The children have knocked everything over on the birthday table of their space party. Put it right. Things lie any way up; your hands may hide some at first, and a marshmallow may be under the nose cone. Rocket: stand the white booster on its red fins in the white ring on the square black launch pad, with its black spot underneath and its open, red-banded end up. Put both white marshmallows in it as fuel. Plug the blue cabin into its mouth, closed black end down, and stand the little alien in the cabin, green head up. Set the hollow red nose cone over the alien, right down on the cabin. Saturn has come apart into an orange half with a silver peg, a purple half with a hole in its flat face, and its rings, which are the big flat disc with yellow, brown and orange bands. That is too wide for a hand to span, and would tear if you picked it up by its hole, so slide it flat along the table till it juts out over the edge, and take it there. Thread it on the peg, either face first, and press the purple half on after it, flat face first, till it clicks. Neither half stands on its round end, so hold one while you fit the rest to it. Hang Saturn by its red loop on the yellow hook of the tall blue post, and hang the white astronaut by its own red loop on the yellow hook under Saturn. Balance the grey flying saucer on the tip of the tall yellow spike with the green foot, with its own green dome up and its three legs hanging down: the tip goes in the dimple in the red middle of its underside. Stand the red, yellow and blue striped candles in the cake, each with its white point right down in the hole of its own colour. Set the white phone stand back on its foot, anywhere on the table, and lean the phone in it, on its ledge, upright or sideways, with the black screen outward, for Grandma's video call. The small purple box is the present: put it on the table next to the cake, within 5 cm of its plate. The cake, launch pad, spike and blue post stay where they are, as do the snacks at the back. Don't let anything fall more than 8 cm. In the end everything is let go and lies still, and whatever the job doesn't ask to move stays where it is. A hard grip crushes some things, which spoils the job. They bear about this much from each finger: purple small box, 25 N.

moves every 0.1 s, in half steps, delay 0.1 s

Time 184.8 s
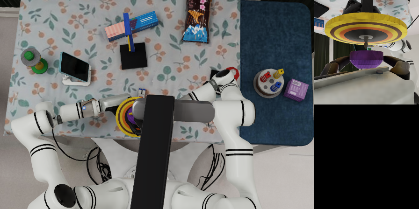C579 R482810299426549546446499416056e552749290 L482835299568500426574501568019e413774286

R500522498
R500522498
R500520498
R500520500
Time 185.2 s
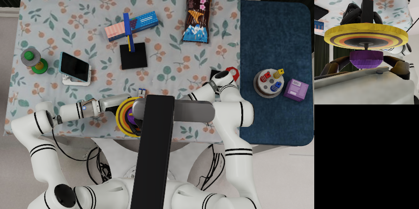C579 R482813299426549546446498416056e552752290 L482835298568500426574501568019e413774286

R500520500
R500518500
R500516498
R500520498
